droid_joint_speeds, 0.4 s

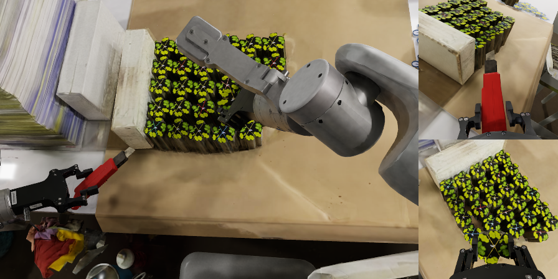R joints 88 67 -77 -125 89 57 2, 405 -88 181, 42 53 -74, 84 -53 10, 42. L joints 57 61 -36 -122 -54 17 -49, 291 216 72, 40 -80 -44, -81 -54 24, 37. Camera 152 -195 708, 32 25 -91, 7 -97 -24

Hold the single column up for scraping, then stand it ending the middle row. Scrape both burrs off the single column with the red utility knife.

[-0.06, -0.01, -0.12, 0.44, -0.08, 0.11, 0.08, 1.00, 0.07, 0.19, -0.21, -0.08, 0.41, 0.13, 0.04, 1.00]
